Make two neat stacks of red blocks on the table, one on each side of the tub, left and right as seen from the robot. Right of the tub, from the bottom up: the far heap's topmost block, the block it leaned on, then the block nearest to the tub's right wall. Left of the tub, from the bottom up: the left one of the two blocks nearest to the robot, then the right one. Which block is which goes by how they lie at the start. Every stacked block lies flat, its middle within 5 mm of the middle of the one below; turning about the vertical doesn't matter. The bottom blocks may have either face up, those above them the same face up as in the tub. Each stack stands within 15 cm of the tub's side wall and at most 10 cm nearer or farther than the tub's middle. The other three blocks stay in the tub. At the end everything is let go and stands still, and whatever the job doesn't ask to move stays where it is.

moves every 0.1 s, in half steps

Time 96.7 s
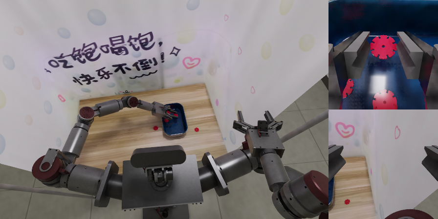C561 R580650329517542589598483489082e624634252 L517775389573568510515498401031e397699352

L544434479
L561456465
L574472458504502498500
L578488452
L580494450502502498500
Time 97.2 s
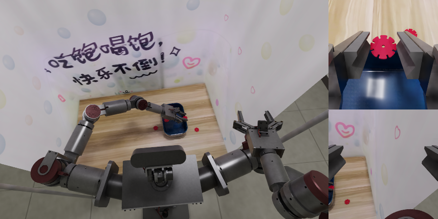C561 R580650329517542589598483489082e624634252 L533768379574567510515499401031e408692350

L578502450e562512475
L578506448500502498500e565520469
L572522450
L568532453500502498500
L545548468
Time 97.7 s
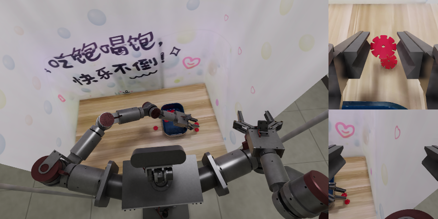C561 R580650329517542589598483489082e624634252 L550771370575566511514500401031e423697343

L524558478
L509556489
L503548492
L500536494
L500526496
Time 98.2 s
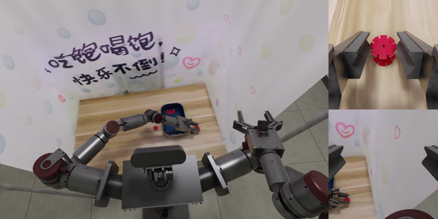C561 R580650329517542589598483489082e624634252 L553783368575566511514500401031e428708336

L500512498
L500504498
hold
hold
L500504502
L500506502
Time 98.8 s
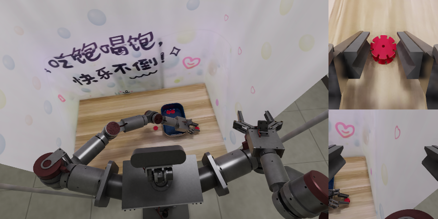C561 R580650329517542589598483489082e624634252 L553785368575566511514500401031e428710335

L500508498
L500506498
L500504500500500498512
L500502500500500498512
L500502500498500500508
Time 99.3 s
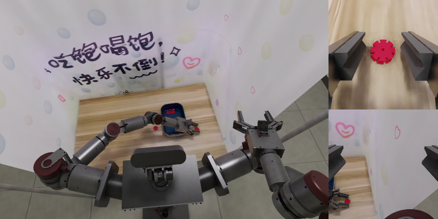C561 R580650329517542589598483489082e624634252 L553786367575565510514500401041e428711335

hold
hold
hold
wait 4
L500478498
L500458500
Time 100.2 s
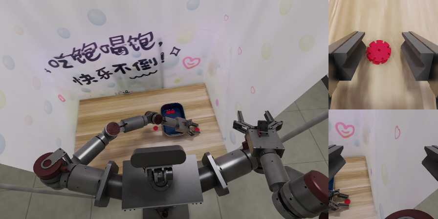C561 R580650329517542589598483489082e624634252 L553784366575565509513498401041e428708336

L489424515508502505500
L476404526511500509500
L445420560521502518480
L417446586524504524480
L404470595526502528487
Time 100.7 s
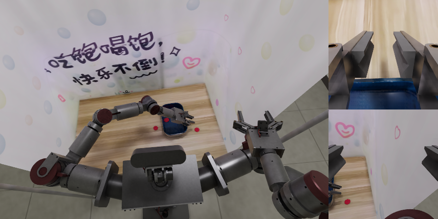C561 R580650329517542589598483489082e624634252 L540768377565574517511512401022e423687344

L400484594528502530500
L400494592530504531500
L402502592528502530500
L417522578524502528500
L433540563520502524500
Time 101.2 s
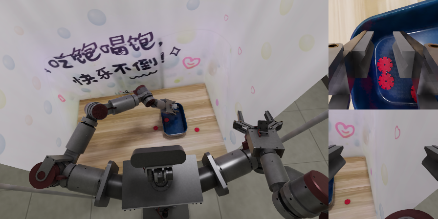C561 R580650329517542589598483489082e624634252 L518770397546583532504535406022e420676345

L461554535513502515500
L487560511507500509500
L498552500
L502536498e502534500
L500518500e494522503
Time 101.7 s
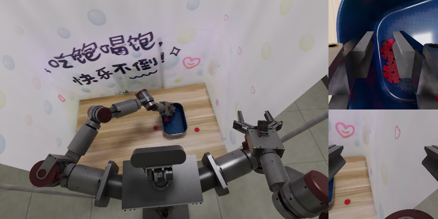C561 R580650329517542589598483489082e624634252 L513782402540583538500542409022e423683344

L498510496
hold
hold
hold
hold
L502500502500500498484
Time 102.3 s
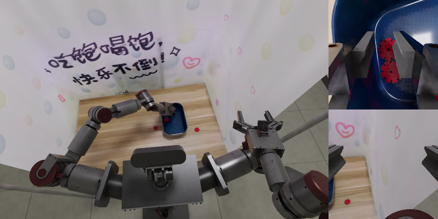C561 R580650329517542589598483489082e624634252 L513783402540583538500542409018e423684344

L502502504500502498484
L500504504498502500491
L500506502
L500504502
L500504502
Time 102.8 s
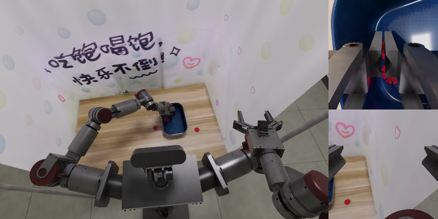C561 R580650329517542589598483489082e624634252 L513784403540584537500541409002e423686344

L502504504
L502504502
L502504502
L500504504
hold
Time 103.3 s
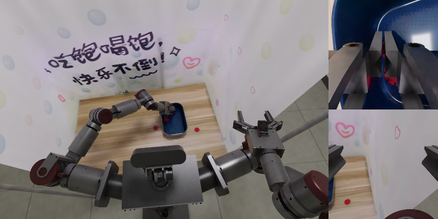C561 R580650329517542589598483489082e624634252 L513785404540584537500541409002e423688344

L500504500
L500504500
L500506500
L500506500
L502506500
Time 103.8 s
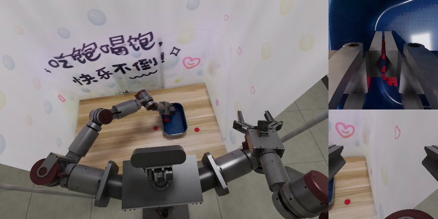C561 R580650329517542589598483489082e624634252 L513786404540584537500540409002e423689344

L502502500
L500502498
hold
L500502502
hold
L500504500
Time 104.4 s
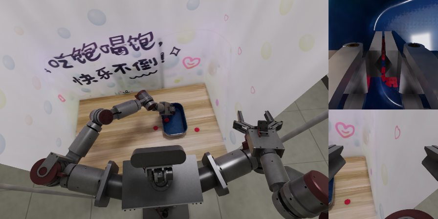C561 R580650329517542589598483489082e624634252 L513786404540584537500540409002e423689344

hold
L500502500
L500502500
L500504498
hold
L500502500
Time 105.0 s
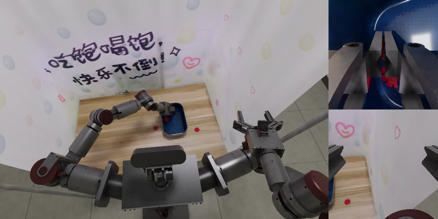C561 R580650329517542589598483489082e624634252 L513787404540584537500541409002e423690344

L500504500
hold
L500500500
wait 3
L502500496
L505500492
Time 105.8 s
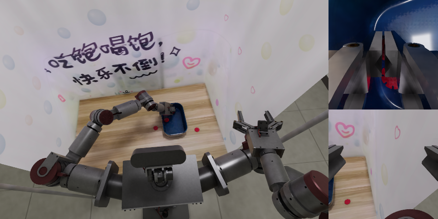C561 R580650329517542589598483489082e624634252 L513787404541583537500541409002e423690344

L504500494
L504500494
L502500494
L502500494
L502498496
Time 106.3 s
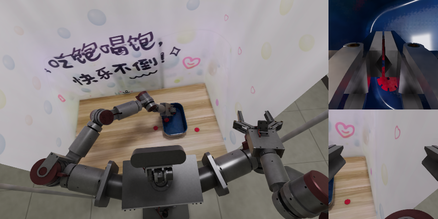C561 R580650329517542589598483489082e624634252 L514787403541583537500541409002e424689343

L502498496
L502500496
L502500496
L504500496
L504500496
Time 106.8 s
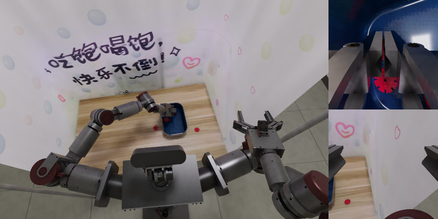C561 R580650329517542589598483489082e624634252 L515787402541583537500541409002e424689343

L502500494
L502500496
L502498496
L502498496
L502500496
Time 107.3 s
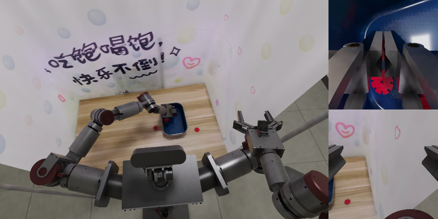C561 R580650329517542589598483489082e624634252 L515787400541583537500541409002e425688343

L502500496
hold
hold
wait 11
L502500496
L503500492
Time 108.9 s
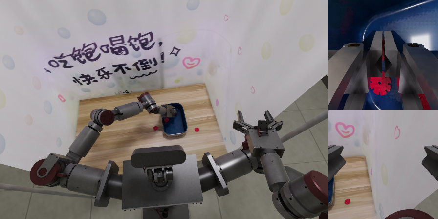C561 R580650329517542589598483489082e624634252 L516787399541583537500541409002e425688343

L503500490
L503498490
L503498492
L502500494
L502500494
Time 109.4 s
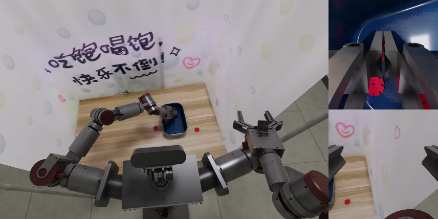C561 R580650329517542589598483489082e624634252 L516787397541583537500541409002e426686342

L502500494
L502500494
L502498494
L502498496
L500500496
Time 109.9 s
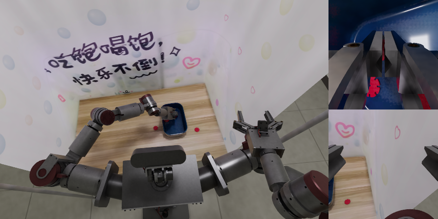C561 R580650329517542589598483489082e624634252 L517787396541583537500541409002e426685342

L500500496
L502500496
hold
L502500496
L502500496
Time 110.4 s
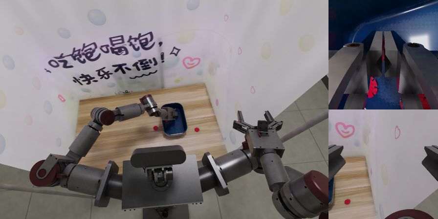C561 R580650329517542589598483489082e624634252 L517787395541583537500541409002e427685342

L500500496
L500498496
L500498496
L500500496
L502500498
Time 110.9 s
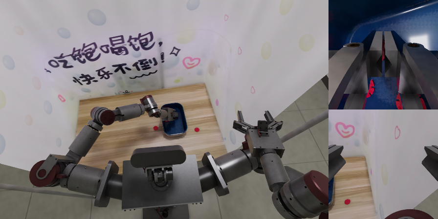C561 R580650329517542589598483489082e624634252 L518787394541584537500541409002e427684342

hold
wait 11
L500494500
L500486500
L500486502496500496520
L500488500491498489520
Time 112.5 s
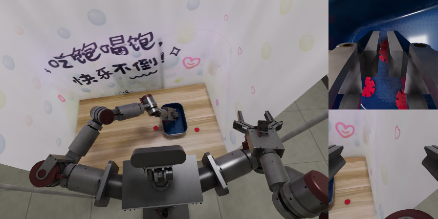C561 R580650329517542589598483489082e624634252 L518785393542583535500539408014e424684343

L498494502482496478531
L496502502476496472520
L490508501468492469512
L490508499467492465500
L490512501467490467500
